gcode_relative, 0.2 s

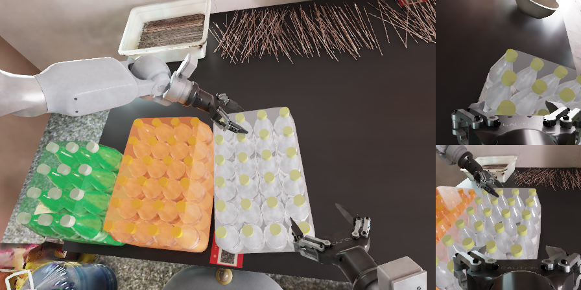R 285 -279 291, 72 37 -59, 37 -92 -13, 100. L 549 -115 216, -8 -75 -66, -92 -20 34, 101. Camera 154 -211 858, 43 23 -87, 11 -97 -21

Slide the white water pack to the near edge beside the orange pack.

T1 G91 G1 X-8.4 Y7.5 Z-15.3 A6.0 B1.7 C-2.9 S101.0
